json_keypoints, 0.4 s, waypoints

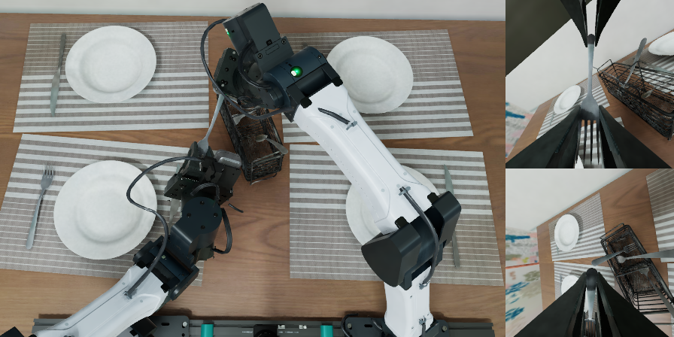R 427 80 249, 45 41 -79, -11 -86 -51, 13. L 313 128 192, 98 3 -19, -8 -85 -52, 24. Camera 28 50 907, 34 -2 -94, 1 -100 2
{"right": {"points": [372.3, 31.0, 344.0, 428.5, 94.5, 257.5, 425.0, 65.9, 240.6]}, "left": {"points": [195.7, 125.1, 215.8, 311.6, 109.6, 181.2, 315.1, 146.7, 203.7]}}

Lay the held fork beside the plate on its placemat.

{"right": {"points": [354.0, 12.2, 373.7, 410.9, 86.8, 293.1, 404.5, 35.6, 263.3]}, "left": {"points": [195.1, 125.2, 216.2, 312.2, 119.9, 188.6, 313.7, 136.9, 199.1]}}
